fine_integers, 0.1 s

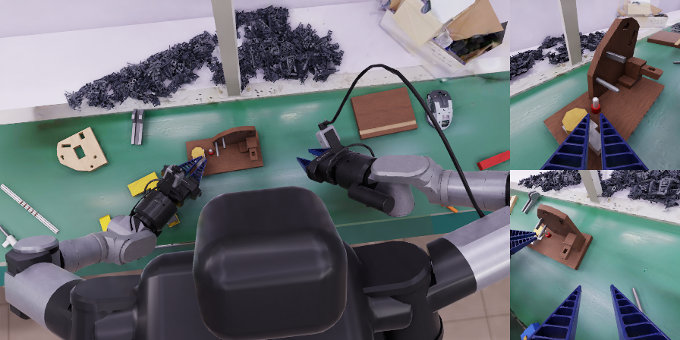R 313 -170 125, 50 51 -69, 48 -83 -27, 41. L 349 107 43, 71 -66 -26, -68 -73 0, 15. Camera 82 -11 1159, 20 -2 -98, -11 -99 0
31289,-16978,12530,-24944,-5272,-9024,4061,34910,10723,4329,20405,-8011,15596,1521

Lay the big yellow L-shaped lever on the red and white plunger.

29216,-16193,11936,-25536,-1696,-7564,3970,33050,13373,4913,21435,-7407,14796,4366
